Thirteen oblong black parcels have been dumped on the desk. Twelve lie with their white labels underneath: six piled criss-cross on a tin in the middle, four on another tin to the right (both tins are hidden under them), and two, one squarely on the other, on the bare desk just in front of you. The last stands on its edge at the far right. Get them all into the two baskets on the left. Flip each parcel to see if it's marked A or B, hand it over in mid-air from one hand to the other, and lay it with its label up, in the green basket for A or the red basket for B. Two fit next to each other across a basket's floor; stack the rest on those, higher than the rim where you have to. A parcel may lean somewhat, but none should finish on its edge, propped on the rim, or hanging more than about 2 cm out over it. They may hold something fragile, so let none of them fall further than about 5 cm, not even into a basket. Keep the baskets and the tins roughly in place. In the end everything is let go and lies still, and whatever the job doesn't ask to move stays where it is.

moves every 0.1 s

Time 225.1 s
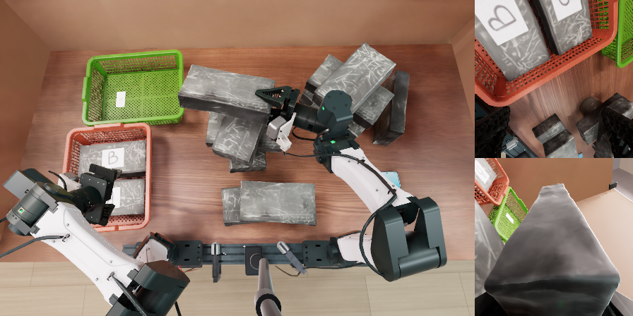C572 R504657340408506539507405530047 L416681292515588544527453584088

R485478497488491507490 L519467513510516510500
R487479495490491506490 L516471511509513509500
R486478493489490506490 L516469512510514510500
R486478493488489507490 L519468513511515510500
R487479492491490506490 L515472510509512510500
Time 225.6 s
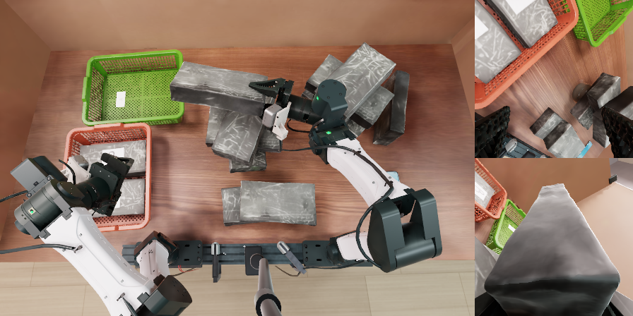C572 R499654342406506534511411545047 L426671298519582553545444570088

R487480492489489506490 L516470510511513510500
R487479492487489506490 L517468513512514511500
R486478493485488506490 L520464516515516513500
R486478492484488506490 L521463515517516514500
R487478491484487506490 L521464513517514513500
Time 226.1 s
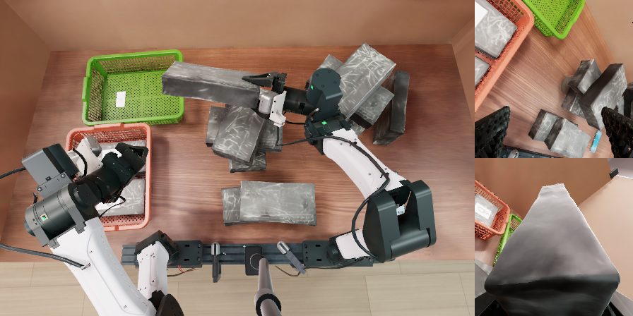C572 R495651344404506527512422561047 L436661305524573564565439545088

R488479490483487506490 L520465513517514513500
R489481490483487506490 L518466512516513513500
R490482489482487506490 L517468511516512513500
R491483489482487505490 L515469511517511514500
R492483488482487504490 L512470510518510515500
